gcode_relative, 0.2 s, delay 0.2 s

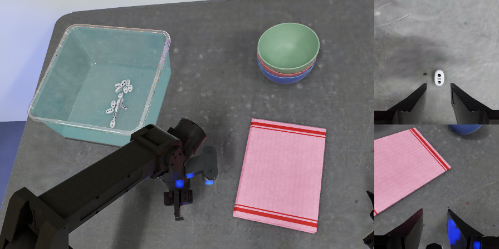R 231 -240 149, 70 31 -65, 59 -76 26, 25. L 258 147 44, 1 0 -100, -99 -12 -1, 25. Camera 2 -7 844, 47 17 -87, 7 -99 -15

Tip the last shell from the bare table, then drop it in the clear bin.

T1 G91 G1 X0.0 Y0.0 Z0.0 A0.0 B0.0 C0.0 S25.7
T2 G91 G1 X-0.9 Y1.8 Z-5.4 A0.3 B0.3 C0.0 S25.7
